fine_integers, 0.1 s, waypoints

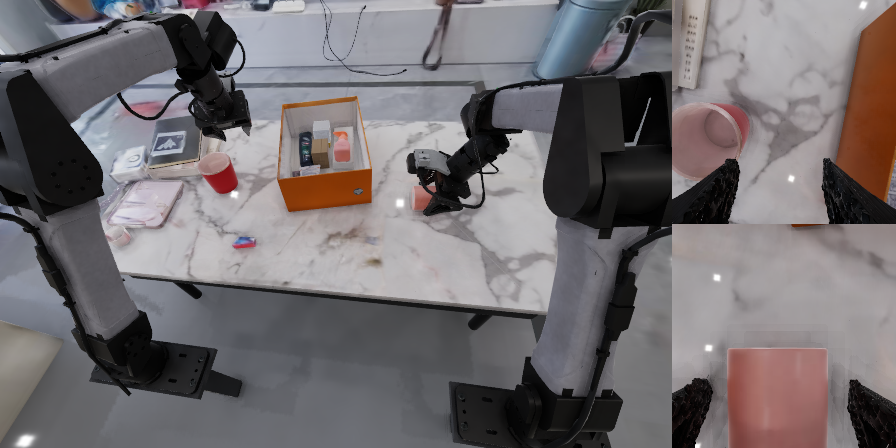R 411 -179 31, -3 49 -87, 100 8 1, 86. L 465 260 154, 33 12 -94, 34 -94 1, 54. Camera -41 -76 552, 56 15 -81, 14 -99 -8
41082,-17859,3052,-18485,-20049,-4911,8630,46539,26041,15419,-29886,-5330,-5456,5398

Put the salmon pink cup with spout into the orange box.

41098,-17546,2824,-18562,-19951,-4962,8670,46562,26027,15511,-29893,-5317,-5521,5428
